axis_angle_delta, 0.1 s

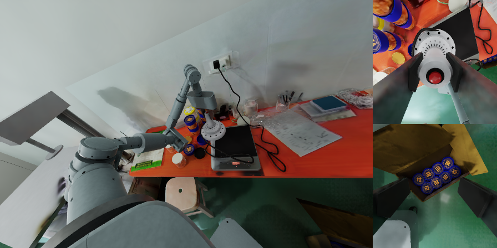R 486 -412 -145, 42 1 -91, -3 -100 -2, 88. L 593 471 299, 7 1 -100, 20 -98 1, 38. Base. Head 50 54. Camera 247 36 798, 30 69 -66, 68 -64 -36

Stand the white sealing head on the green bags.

right position: 0.0 0.0 0.0; gripper: 8.7
left position: -2.4 2.8 2.3; rotation: 0.05 -0.16 0.99 2.2; gripper: 0.0
base: 0.0 0.0 0.0
head: -0.1 -0.1
